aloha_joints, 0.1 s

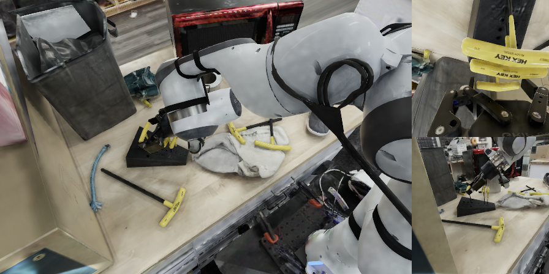R joints 24 13 4 -125 122 165 -135, 587 287 108, 57 54 -62, -69 73 0, 88. Camera 110 383 760, 46 -31 -83, -57 -82 0
[0.411, 0.219, 0.065, -2.181, 2.130, 2.887, -2.352, 1.00]

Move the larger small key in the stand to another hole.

[0.398, 0.156, 0.081, -2.218, 1.731, 2.890, -1.937, 1.00]
